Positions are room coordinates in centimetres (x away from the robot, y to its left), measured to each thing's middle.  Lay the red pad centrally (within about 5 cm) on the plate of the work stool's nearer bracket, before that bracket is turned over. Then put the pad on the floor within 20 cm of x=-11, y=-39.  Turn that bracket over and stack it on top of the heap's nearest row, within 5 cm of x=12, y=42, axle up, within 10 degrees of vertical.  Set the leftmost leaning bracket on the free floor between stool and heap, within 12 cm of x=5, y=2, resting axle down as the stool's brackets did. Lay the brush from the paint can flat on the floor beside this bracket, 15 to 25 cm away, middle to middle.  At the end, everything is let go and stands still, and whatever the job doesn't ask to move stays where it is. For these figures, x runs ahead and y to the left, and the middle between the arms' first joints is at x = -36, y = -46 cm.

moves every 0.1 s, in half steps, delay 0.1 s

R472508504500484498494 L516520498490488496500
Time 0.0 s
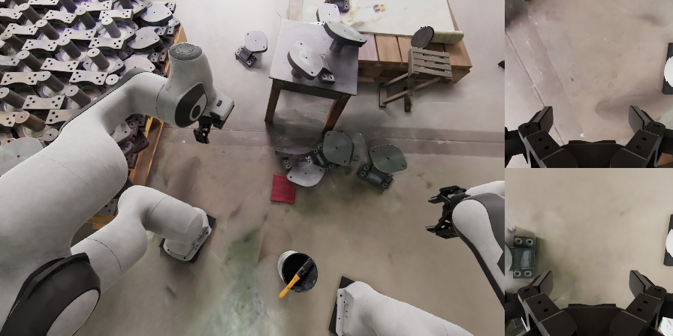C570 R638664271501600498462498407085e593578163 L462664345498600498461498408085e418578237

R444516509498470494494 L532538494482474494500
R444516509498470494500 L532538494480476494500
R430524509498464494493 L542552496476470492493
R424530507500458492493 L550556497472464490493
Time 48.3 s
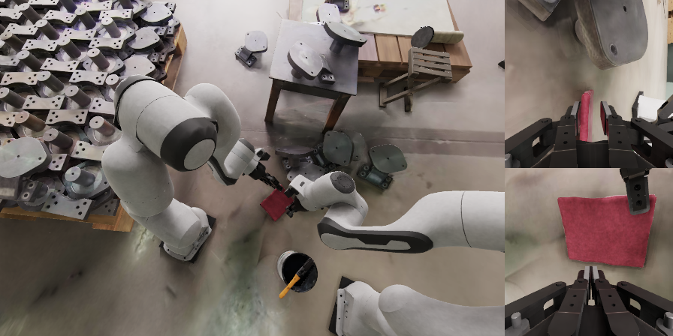C570 R537716283471595492565526572001e628585237 L529725308574552457539415465023e458582303

hold
R496498502
R496500502
R496500502
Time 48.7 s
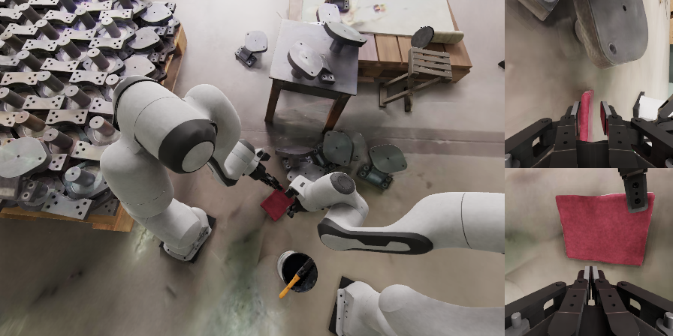C570 R537716283472596493565525572001e627584237 L529725307574552457540415465023e457581302

R496500502
R496500502
R496500502
R496500502
R496500502
R496500502
R496500502
R496500502
R496500502
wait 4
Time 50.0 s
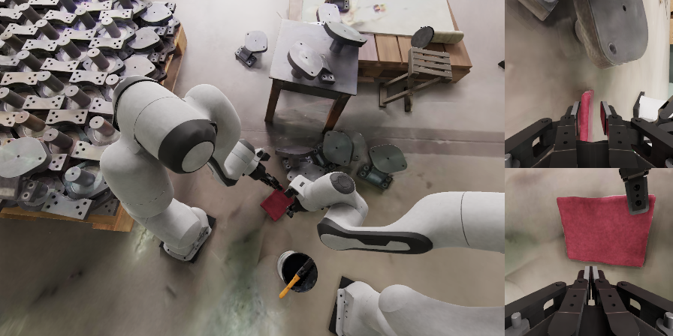C570 R537716283471595492565525572001e628584237 L529725307574552457540415465023e457581302

hold
hold
hold
L502500500500500500495
L504498498500500500495
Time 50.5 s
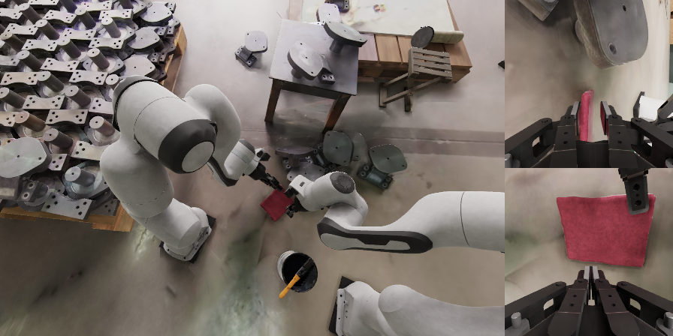C570 R537717283471595492565526572001e628585237 L529725307574552457540415465022e457581302

L504498498500500500492
L506498496500500500495
L506496496500500500487
L506496496500500500490
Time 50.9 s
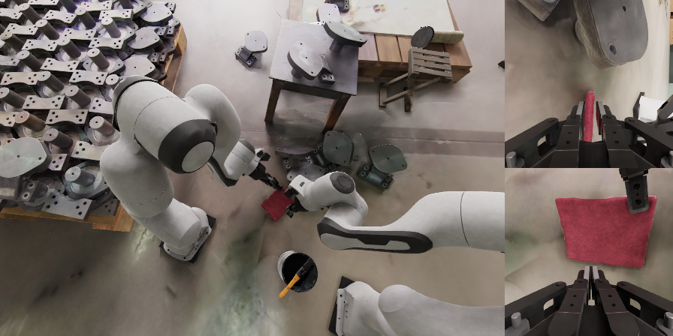C570 R537717283471595492565526572001e628585237 L529725307574552458540415465010e457581302

L506494496500500500490
L506496496500500500491
L506492496500500500491
L506488496500500500491
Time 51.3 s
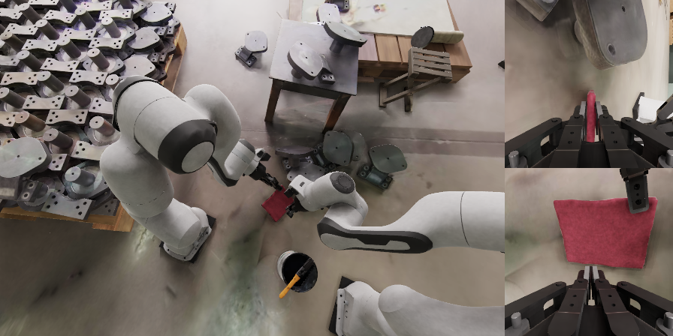C570 R537717283471595492565526572001e628585237 L530724307574552458540415465008e457581302

L504480496
L504472496
L504466496
L502460494
L498466492
L496474490
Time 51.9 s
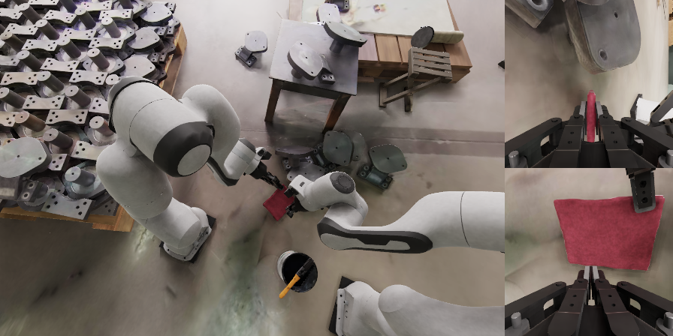C570 R537717283471595492565526572001e628585237 L531721308575552459539415465008e456580300

L494482488
L494486488
L496488488
L496488488
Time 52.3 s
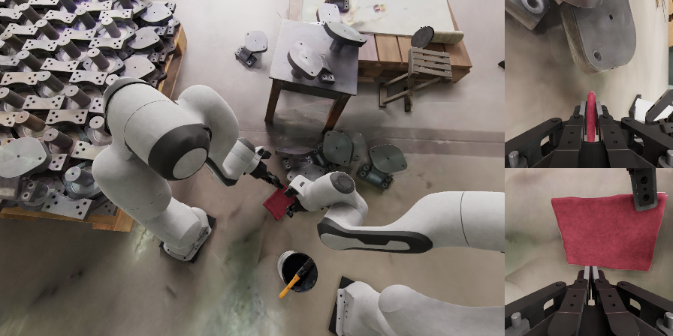C570 R537717283471595492565526572001e628585237 L530720308575552459540415465008e455579298

L496488490
L496490492
L498494494
L498498498
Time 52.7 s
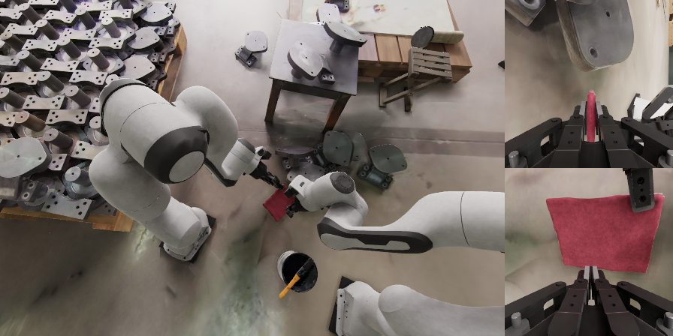C570 R537717283471595492565526572001e628585237 L530719307574552458540415465008e454578297

hold
hold
hold
hold
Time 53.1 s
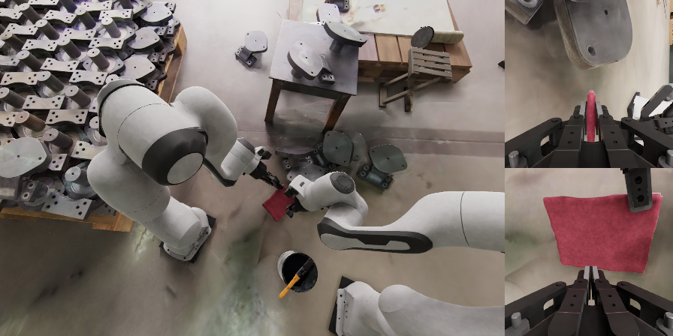C570 R537716283471595492565526572001e628585237 L530719306574552457540415465008e454578296

hold
hold
hold
hold
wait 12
